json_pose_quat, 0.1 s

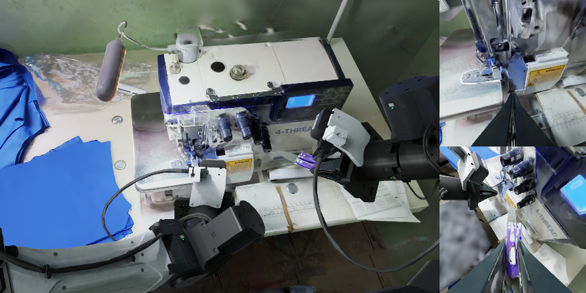R 221 -237 207, 41 47 -78, 84 -53 12, 20. L 270 -59 83, 86 -17 -48, -19 -98 1, 0. Camera -16 11 709, 50 -15 -85, -17 -98 8
{"right": {"position": [0.221, -0.237, 0.207], "rotation": [0.107, -0.817, -0.471, -0.313], "gripper": 0.020}, "left": {"position": [0.270, -0.059, 0.083], "rotation": [0.051, 0.855, -0.080, 0.509], "gripper": 0.000}}

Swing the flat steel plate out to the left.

{"right": {"position": [0.236, -0.233, 0.245], "rotation": [0.108, -0.833, -0.433, -0.328], "gripper": 0.015}, "left": {"position": [0.267, -0.025, 0.097], "rotation": [0.071, 0.849, -0.122, 0.509]}}
